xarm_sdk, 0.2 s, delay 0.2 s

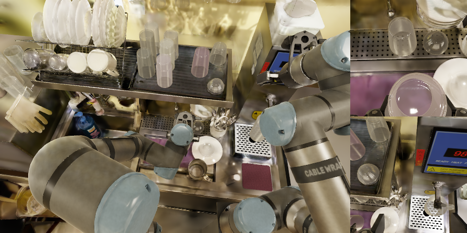R 376 -306 552, 49 0 -87, 0 -100 0, 88. L 352 -22 180, 41 -4 -91, -11 -99 -1, 68. Camera -100 5 1090, 53 1 -85, 4 -100 1
right.set_servo_cartesian([376.0, -306.0, 551.9, -179.9, -29.4, 0.2])
right.set_gripper_position(850)
left.set_servo_cartesian([351.8, -21.8, 179.5, -179.6, -24.3, -6.5])
left.set_gripper_position(657)

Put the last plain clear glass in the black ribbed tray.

left.set_servo_cartesian([362.0, -25.2, 202.1, -179.7, -24.4, -6.4])
left.set_gripper_position(263)
